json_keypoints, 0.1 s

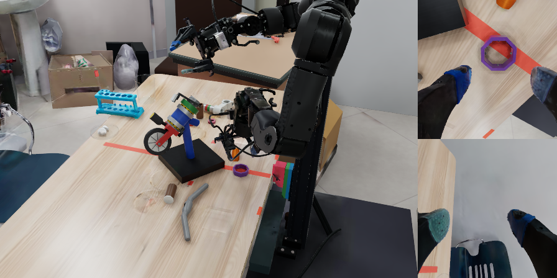R 357 24 324, 36 92 -14, 44 -4 89, 57. L 176 24 59, 9 -16 -98, -81 -58 2, 58. Camera -55 1004 776, 27 -79 -55, -95 -32 0
{"right": {"points": [313.4, -86.2, 341.0, 339.6, 26.0, 289.6, 374.1, 22.9, 358.9]}, "left": {"points": [164.8, 42.5, 176.8, 144.0, 1.0, 59.4, 207.8, 46.6, 58.2]}}

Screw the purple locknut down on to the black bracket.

{"right": {"points": [313.4, -86.2, 341.0, 339.5, 26.0, 289.2, 374.3, 22.9, 359.3]}, "left": {"points": [174.7, 74.5, 187.7, 149.9, 29.4, 72.3, 212.3, 77.8, 67.2]}}
